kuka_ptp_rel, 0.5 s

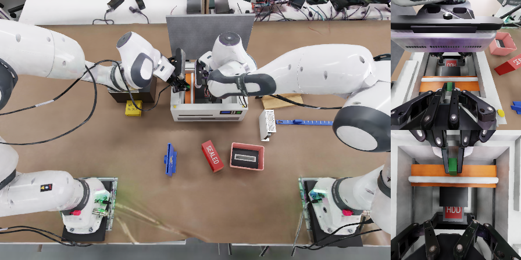R joints 53 35 -7 -100 12 140 -53, 468 -22 82, -1 13 -99, 100 1 -1, 75. L joints 9 28 -47 -125 -23 162 79, 470 93 132, 0 -53 -85, -100 1 0, 14. Camera -14 35 938, 32 2 -95, 0 -100 -2

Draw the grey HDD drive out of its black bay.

R: PTP_REL {A1 -0.12, A2 -0.05, A3 0.12, A4 -0.10, A5 -0.11, A6 0.05, A7 0.06}
R: GRIP(75.7)
L: GRIP(0.0)
